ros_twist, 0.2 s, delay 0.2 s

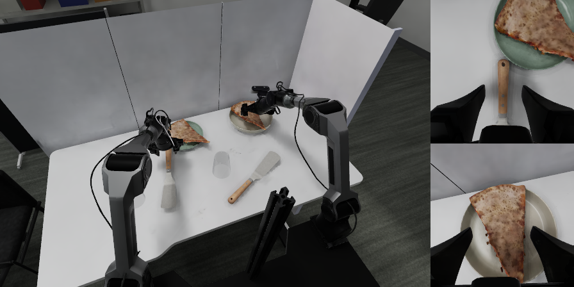R 557 -293 71, 61 6 -79, -9 -98 -15, 99. L 460 134 62, 26 -5 -96, -19 -98 0, 60. Camera -201 155 822, 63 -22 -75, -33 -94 0

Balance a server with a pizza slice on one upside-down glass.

right_twist: {linear: {x: 0.000, y: 0.000, z: 0.000}, angular: {x: 0.00, y: 0.00, z: 0.00}}
right_gripper: {position: 0.100}
left_twist: {linear: {x: -0.001, y: -0.007, z: 0.000}, angular: {x: 0.00, y: 0.00, z: 0.00}}
left_gripper: {position: 0.060}
